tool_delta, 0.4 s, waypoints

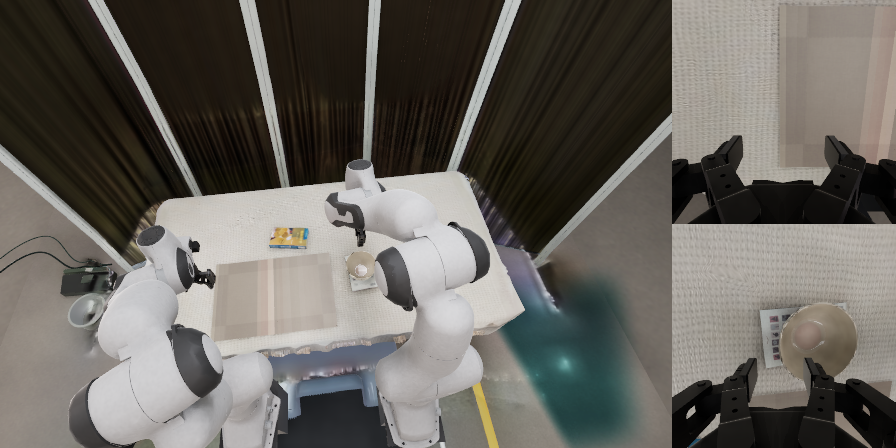R 55 1107 656, 2 98 -17, 11 -17 -98, 42. L -474 1073 459, 1 100 0, 99 -1 12, 72. Camera 1256, -2 84 54, 100 3 0

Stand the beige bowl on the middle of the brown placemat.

R500500500499500500500 L492406472501499500499
